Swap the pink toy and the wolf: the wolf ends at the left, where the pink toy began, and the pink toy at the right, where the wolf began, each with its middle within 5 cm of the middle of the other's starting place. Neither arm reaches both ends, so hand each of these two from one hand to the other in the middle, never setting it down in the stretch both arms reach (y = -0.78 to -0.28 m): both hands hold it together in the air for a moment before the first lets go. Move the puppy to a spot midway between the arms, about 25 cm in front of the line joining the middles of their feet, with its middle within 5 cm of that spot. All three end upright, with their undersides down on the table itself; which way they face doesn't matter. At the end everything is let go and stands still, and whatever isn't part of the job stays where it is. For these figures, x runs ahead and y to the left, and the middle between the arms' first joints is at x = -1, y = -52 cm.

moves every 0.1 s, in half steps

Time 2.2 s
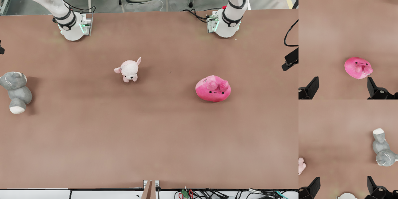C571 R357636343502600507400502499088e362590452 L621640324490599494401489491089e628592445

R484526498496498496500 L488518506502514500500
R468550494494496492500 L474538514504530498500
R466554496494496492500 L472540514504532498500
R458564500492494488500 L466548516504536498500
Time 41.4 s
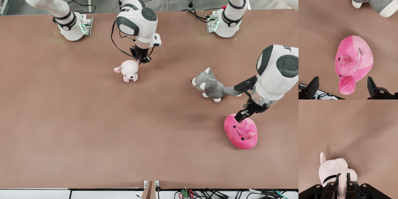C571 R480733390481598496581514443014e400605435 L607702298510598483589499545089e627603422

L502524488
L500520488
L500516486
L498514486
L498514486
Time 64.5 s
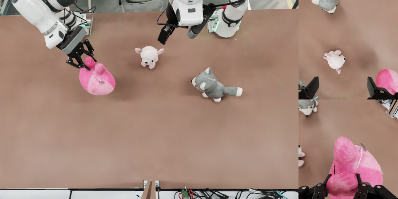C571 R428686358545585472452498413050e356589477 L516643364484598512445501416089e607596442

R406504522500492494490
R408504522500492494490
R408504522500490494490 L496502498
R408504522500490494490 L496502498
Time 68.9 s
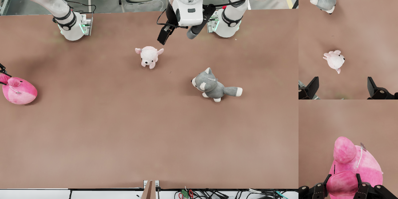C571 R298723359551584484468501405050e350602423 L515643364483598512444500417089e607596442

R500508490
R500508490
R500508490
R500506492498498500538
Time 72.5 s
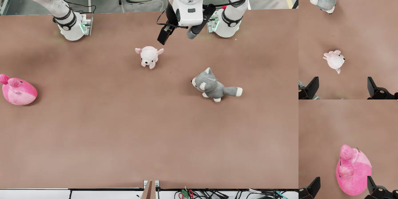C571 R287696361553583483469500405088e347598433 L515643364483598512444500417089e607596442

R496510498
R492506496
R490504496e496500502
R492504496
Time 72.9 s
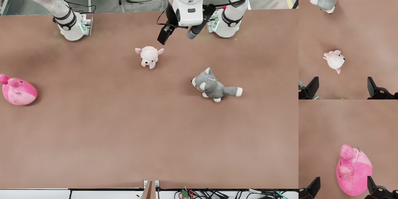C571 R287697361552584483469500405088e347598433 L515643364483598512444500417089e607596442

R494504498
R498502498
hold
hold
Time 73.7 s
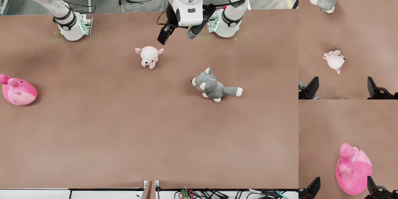C571 R287698361552584483469500405088e346598433 L515643364483598512444500417089e607596442

R500494498
R500494498
hold
hold
hold
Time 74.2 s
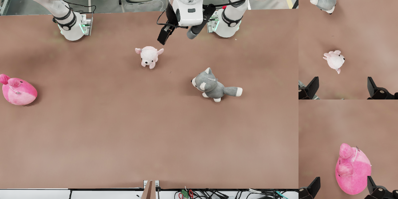C571 R287697361552584483469500405088e346598433 L516643364483598512444500417089e607596442

hold
hold
hold
hold
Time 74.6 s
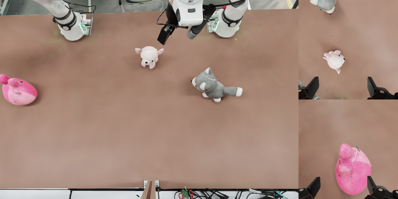C571 R287697361552584483469500405088e346598433 L516643364483598512444500417089e607596442

hold
hold
hold
hold
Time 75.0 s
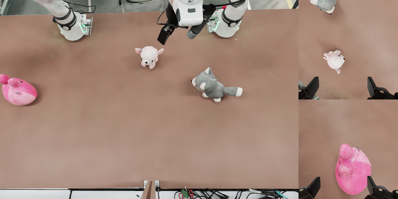C571 R287697361552584483469500405088e346598433 L516642364483598512444500417089e607596442

hold
hold
hold
hold
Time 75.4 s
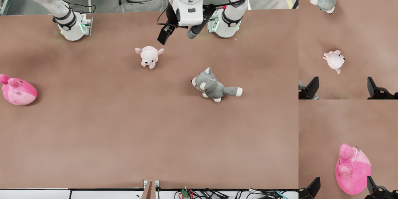C571 R287697361552584483469500405088e346598433 L516642364483598512444500417089e607596442

done
